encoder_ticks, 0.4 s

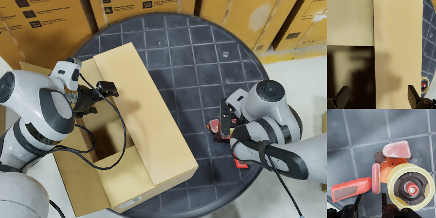R joints 18 -10 -5 -157 -3 146 -65, 382 -223 120, 0 0 -100, 98 -18 0, 32. L joints -5 -18 3 -143 -38 133 3, 484 208 288, 22 -47 -85, 27 -81 52, 90. Camera 86 82 1164, 37 -5 -93, -12 -99 0
2249,1931,1991,262,2016,3711,1309,32,1994,1842,2084,423,1620,3557,2079,90

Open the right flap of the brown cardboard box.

2249,1931,1991,258,2016,3715,1311,33,1968,1866,2087,421,1553,3592,2130,90
